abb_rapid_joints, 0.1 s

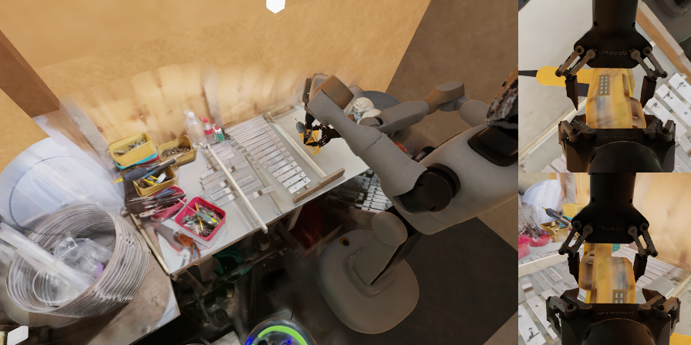R joints 3 60 -72 99 76 -5 22, 558 128 188, 61 69 -39, 75 -66 2, 100. L joints 134 70 -72 -75 -34 0 64, 558 138 191, 1 3 -100, -77 64 1, 86. Camera -75 755 1079, 51 -28 -81, -49 -87 -1
T_ROB_R: MoveAbsJ [3.4,59.7,-71.8,98.6,76.2,-4.5,22.2], vmax, fine, tool0;
T_ROB_R: g_MoveTo 100.0;
T_ROB_L: MoveAbsJ [133.7,70.5,-72.0,-74.8,-33.7,0.5,64.1], vmax, fine, tool0;
T_ROB_L: g_MoveTo 85.8;

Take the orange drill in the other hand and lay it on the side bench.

T_ROB_R: MoveAbsJ [3.6,57.9,-72.1,100.9,76.4,-5.3,22.7], vmax, fine, tool0;
T_ROB_R: g_MoveTo 101.8;
T_ROB_L: MoveAbsJ [133.5,70.4,-72.0,-74.8,-33.6,0.5,63.9], vmax, fine, tool0;
T_ROB_L: g_MoveTo 46.1;
